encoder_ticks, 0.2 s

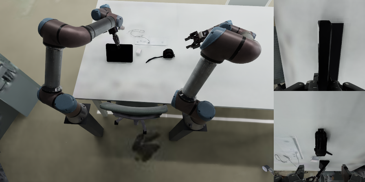R joints 62 -68 96 -82 -46 -135, 572 -372 160, -4 82 -57, -100 -4 1, 75. L joints 67 -49 71 -83 -123 68, 562 168 100, -59 -35 -72, 77 2 -64, 17. Camera -318 -29 1092, 43 2 -90, 6 -100 0
2750,1279,3138,1112,1530,516,75,2805,1485,2860,1106,643,2818,17

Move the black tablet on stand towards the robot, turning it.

2750,1279,3138,1111,1530,516,75,2791,1475,2824,1178,667,2864,0
